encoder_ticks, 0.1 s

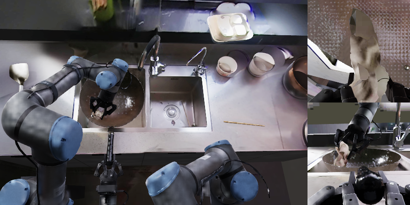R joints 24 -138 -93 -130 24 180, 158 117 259, 100 0 0, 0 -100 0, 36. L joints -114 -124 -92 -98 99 -21, 368 186 245, -57 41 -71, -23 -91 -34, 42. Camera 0 0 1396, 36 -9 -93, -4 -100 8
2324,475,993,570,2323,4093,36,752,638,1000,934,3172,1808,42

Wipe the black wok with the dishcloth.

2324,475,993,570,2323,4093,0,754,644,988,971,3182,1749,2
